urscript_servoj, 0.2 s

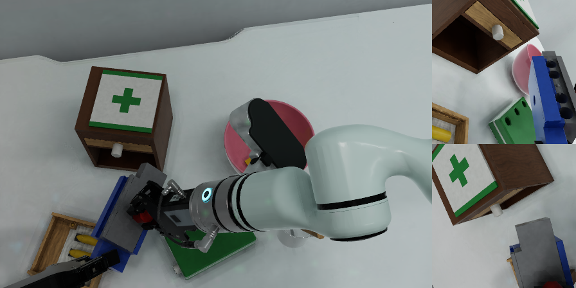R joints 55 90 -154 -103 36 38 -217, 317 56 158, 29 58 -76, -59 -52 -62, 22. L joints 4 -105 97 67 76 67 -131, 280 117 121, 34 -83 -44, -32 -55 77, 19. Camera 96 1 806, 42 -8 -90, -18 -98 0
servoj([0.9590, 1.5707, -2.6803, -1.7891, 0.6324, 0.6632, -3.7927]) # right
rq_move(166) # right
servoj([0.0658, -1.8400, 1.6853, 1.1764, 1.3292, 1.1762, -2.2876]) # left
rq_move(177) # left

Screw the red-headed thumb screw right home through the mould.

servoj([0.7908, 1.6543, -2.5423, -1.8047, 0.6189, 0.7568, -3.5396]) # right
rq_move(255) # right
servoj([0.0658, -1.8400, 1.6853, 1.1765, 1.3292, 1.1770, -2.2876]) # left
rq_move(255) # left
